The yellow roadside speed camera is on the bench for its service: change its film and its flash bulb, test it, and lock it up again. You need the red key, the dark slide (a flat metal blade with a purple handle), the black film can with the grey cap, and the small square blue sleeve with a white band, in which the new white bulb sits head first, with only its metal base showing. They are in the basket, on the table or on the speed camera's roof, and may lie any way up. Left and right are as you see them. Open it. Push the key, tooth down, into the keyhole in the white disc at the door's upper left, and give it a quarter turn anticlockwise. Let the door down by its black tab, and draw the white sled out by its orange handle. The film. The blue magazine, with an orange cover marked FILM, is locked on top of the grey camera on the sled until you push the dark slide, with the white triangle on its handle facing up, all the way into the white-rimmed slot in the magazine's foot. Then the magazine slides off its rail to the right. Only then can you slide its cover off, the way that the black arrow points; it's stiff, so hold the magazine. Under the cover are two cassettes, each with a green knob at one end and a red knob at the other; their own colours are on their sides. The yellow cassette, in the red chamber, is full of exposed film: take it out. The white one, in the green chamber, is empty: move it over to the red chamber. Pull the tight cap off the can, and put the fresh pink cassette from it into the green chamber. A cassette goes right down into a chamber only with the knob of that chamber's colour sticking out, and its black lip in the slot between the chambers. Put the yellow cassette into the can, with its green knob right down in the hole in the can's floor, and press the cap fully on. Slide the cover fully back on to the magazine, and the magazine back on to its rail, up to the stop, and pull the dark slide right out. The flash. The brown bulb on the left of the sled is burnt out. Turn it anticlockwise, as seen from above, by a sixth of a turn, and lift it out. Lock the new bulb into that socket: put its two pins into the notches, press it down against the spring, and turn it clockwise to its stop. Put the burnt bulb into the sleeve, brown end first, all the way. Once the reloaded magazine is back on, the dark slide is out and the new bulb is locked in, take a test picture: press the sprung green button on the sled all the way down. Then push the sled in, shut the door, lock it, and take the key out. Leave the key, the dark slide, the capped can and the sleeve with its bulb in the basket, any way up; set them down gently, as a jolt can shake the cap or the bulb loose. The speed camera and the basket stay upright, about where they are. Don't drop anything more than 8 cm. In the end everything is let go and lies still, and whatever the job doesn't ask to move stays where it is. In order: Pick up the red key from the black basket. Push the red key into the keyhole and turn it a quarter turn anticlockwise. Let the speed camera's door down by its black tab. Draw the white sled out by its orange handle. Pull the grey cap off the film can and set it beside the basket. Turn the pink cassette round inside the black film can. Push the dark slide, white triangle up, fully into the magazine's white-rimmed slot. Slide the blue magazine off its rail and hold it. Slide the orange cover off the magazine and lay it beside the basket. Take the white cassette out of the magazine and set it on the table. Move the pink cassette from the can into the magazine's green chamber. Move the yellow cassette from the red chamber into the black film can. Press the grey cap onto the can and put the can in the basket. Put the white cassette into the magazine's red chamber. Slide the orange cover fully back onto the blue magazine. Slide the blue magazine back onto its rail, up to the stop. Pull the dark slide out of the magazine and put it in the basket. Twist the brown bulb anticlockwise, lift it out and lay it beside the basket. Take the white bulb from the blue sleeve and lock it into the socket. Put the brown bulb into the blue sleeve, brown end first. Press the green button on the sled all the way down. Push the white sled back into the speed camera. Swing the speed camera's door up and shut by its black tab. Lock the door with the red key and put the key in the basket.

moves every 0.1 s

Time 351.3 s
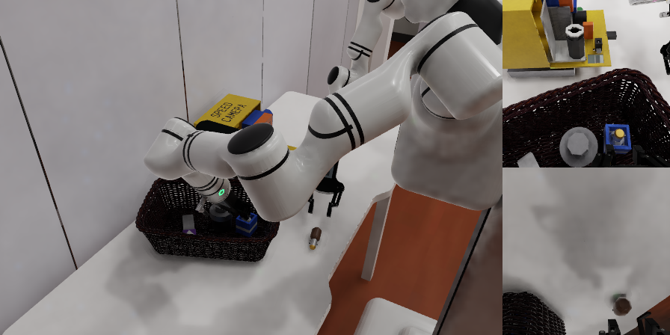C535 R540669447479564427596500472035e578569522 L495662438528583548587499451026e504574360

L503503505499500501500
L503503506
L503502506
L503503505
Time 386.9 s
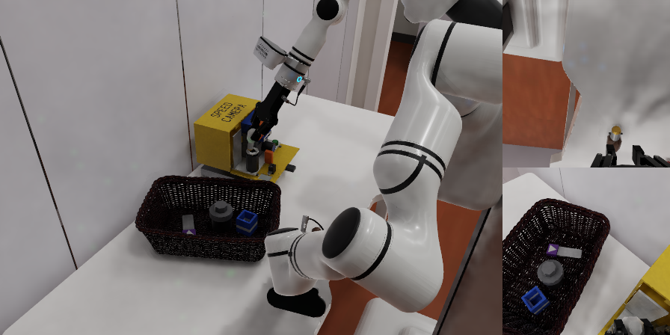C535 R501642486450585483467499594022e568525510 L533671427523564574404500530025e531580332

R499487501
R501492501
R503496500
R502498500
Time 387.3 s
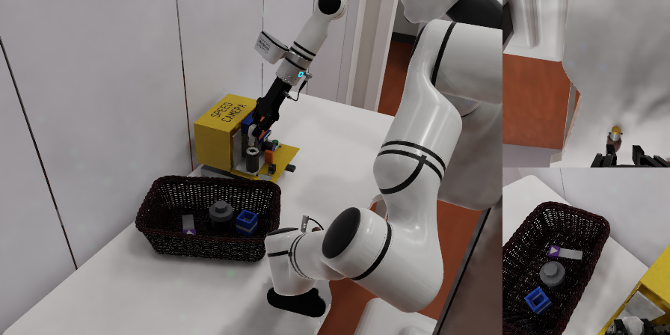C535 R501639486450585483467499594022e569522510 L533671427523564574404500530025e531580332

R499498501
R499498502
R499498501
R499499501
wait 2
R499502501
R499505501
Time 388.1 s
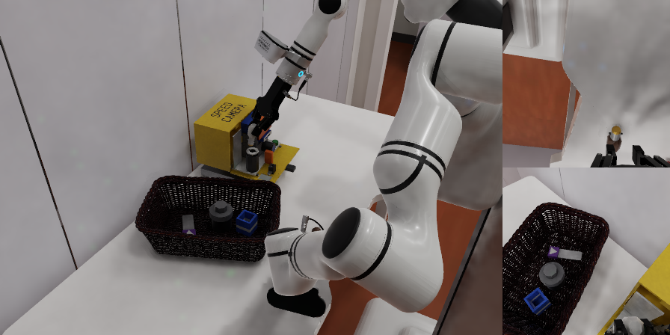C535 R501639486449585484467499594022e569522510 L533671427523564574404500530025e531580332

R499505501
R499506500
R498506499500500499490
R499504499
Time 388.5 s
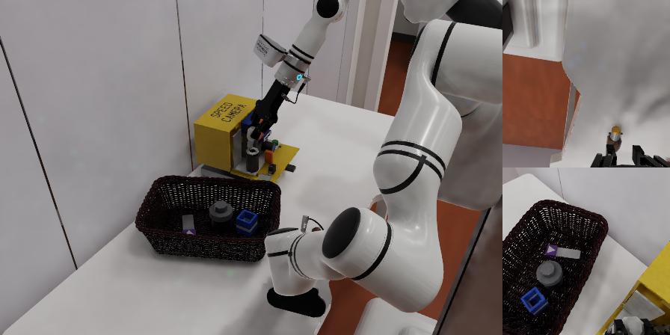C535 R501641487450585484468499595022e568524510 L533671427523564574404500530025e531580332

R500504499
R500504500
R500505500
R499505500
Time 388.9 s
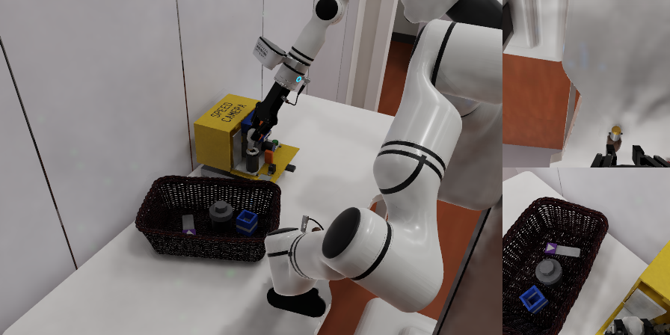C535 R501643487450585484468499595022e567525510 L533671427523564574404500530025e531580332

R500504499
R500504499
R500503499
R500504499
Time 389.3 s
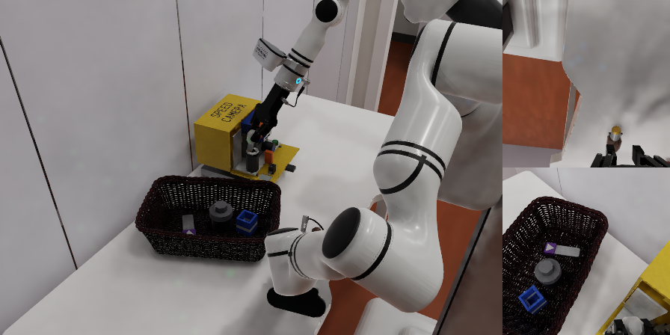C535 R500643487450585484468499595022e567526510 L533671427523564574404500530025e531580332

R500500500
R500500500
hold
hold
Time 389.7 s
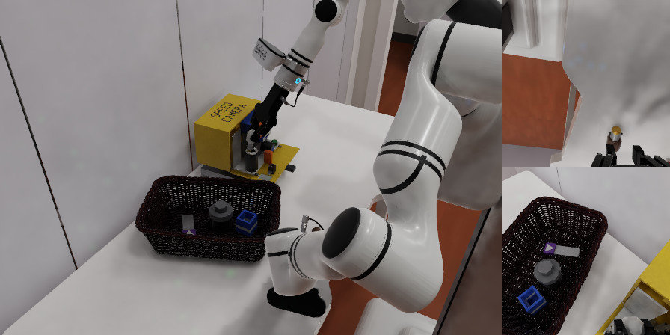C535 R500643487450585484468499595022e567526510 L533671427523564574404500530025e531580332

hold
R500496500
R500491500
R499487500
R500487500
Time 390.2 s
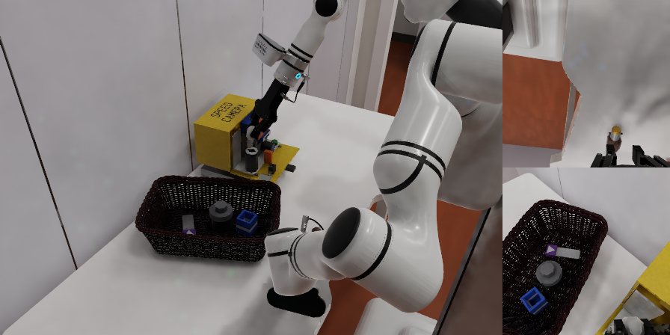C535 R500640487450585484467499595022e568524510 L533671427523564574404500530025e531580332

R501492499
R501496497
R501499498
hold
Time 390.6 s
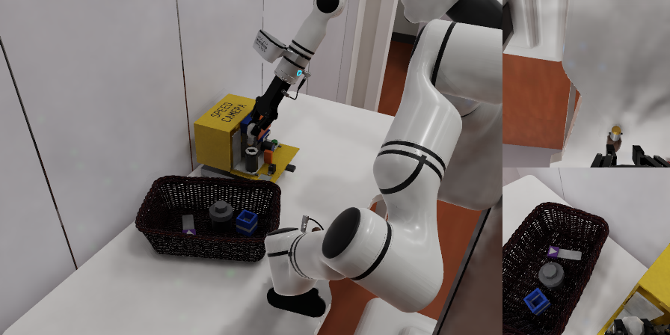C535 R501638486450585484467499594022e568522509 L533671427523564574404500530025e531580332

hold
hold
R500502500501500498490
R500504501502500495490
R499504499502500494490
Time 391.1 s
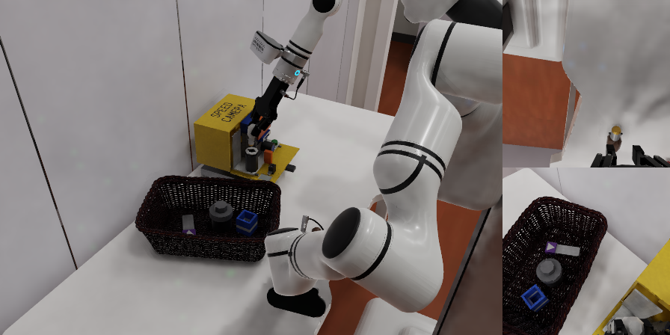C535 R501639487454588485468499595022e567521506 L533671427523564574404500530025e531580332

R499504498502499494490
R500504498502499493490
R500504499502500493490
R500503498501499496490
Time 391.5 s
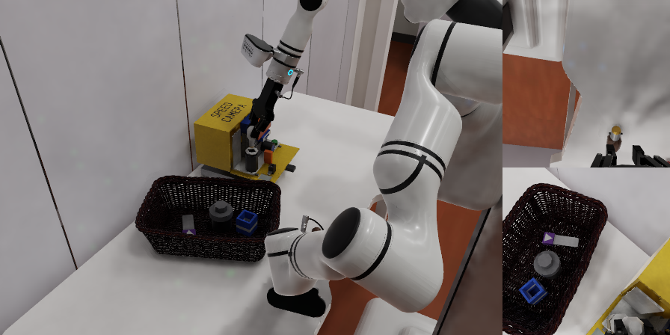C535 R501641487462592488468499595022e564522500 L533671427523564574404500530025e531580332

R500502498
hold
hold
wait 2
R500502499
